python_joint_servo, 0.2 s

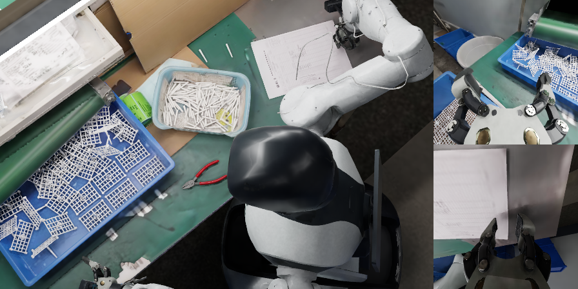R joints -22 66 -22 -102 26 0 51, -148 -613 26, 0 -1 -100, -92 -39 0, 41. L joints 70 -84 -94 -118 76 -5 -53, 562 250 203, 96 -13 -24, -13 -99 3, 120. Camera 183 245 1694, 3 -27 -96, -99 -11 0
right.servo_j([-0.391, 1.154, -0.390, -1.784, 0.450, -0.004, 0.890])
right.gripper.move(0.041)
left.servo_j([1.230, -1.470, -1.637, -2.053, 1.326, -0.091, -0.926])
left.gripper.move(0.120)

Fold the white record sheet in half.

right.servo_j([-0.381, 1.142, -0.402, -1.778, 0.445, -0.002, 0.881])
right.gripper.move(0.040)
